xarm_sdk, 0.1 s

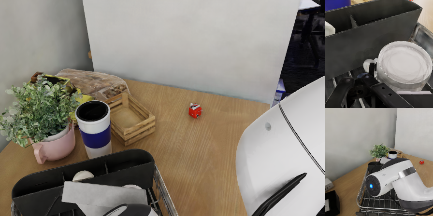R 648 99 103, 8 -84 -53, -99 -10 1, 73. Camera 477 502 736, 19 -74 -64, -97 -25 0
arm.set_servo_cartesian([648.3, 99.0, 102.6, 178.4, -57.8, -82.8])
arm.set_gripper_position(713)

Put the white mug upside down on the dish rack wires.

arm.set_servo_cartesian([647.6, 101.5, 102.5, 179.1, -57.6, -83.5])
arm.set_gripper_position(849)
